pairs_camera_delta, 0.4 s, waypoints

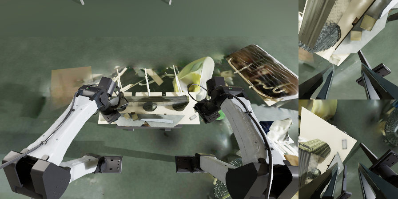R 263 82 618, 0 40 92, 50 79 -35, 47. L -195 79 630, -1 39 92, 64 71 -29, 64. Camera 1138, 0 -41 -91

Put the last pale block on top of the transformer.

R: position x=+0 y=+0 z=+0 grip=+1 | L: position x=-9 y=+0 z=-11 rotation rx=-0.5 ry=-0.6 rz=-1.4
